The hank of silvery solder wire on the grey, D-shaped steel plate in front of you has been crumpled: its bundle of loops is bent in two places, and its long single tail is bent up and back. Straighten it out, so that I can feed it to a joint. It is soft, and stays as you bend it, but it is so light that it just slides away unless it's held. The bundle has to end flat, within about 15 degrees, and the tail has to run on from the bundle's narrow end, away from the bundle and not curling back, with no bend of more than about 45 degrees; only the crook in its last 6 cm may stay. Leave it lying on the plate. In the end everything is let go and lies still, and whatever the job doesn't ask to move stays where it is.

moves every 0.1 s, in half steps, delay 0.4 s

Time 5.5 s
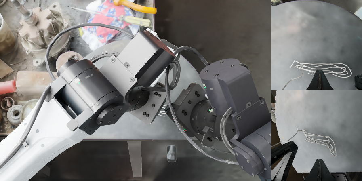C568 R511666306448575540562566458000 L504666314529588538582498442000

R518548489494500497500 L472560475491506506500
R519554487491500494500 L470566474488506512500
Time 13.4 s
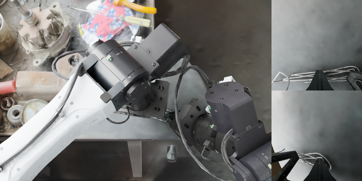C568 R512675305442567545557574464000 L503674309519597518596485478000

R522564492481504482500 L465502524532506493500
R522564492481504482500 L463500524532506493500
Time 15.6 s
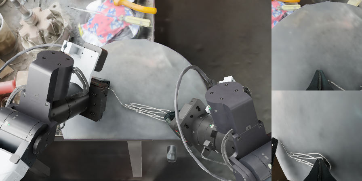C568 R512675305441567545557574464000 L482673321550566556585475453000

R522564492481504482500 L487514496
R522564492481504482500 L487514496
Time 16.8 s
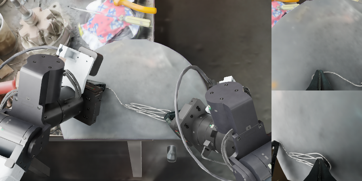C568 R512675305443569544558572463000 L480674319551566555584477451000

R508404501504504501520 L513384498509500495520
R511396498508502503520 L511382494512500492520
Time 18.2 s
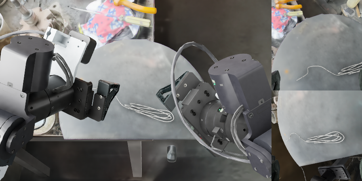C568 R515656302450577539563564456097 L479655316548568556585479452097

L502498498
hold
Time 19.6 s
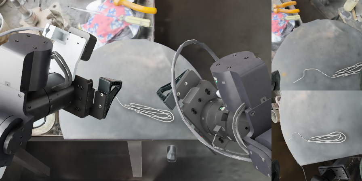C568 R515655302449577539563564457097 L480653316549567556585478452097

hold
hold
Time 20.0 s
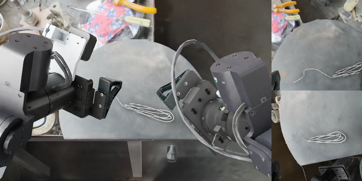C568 R515655302449577539563564457097 L480653316549567556585478452097

done
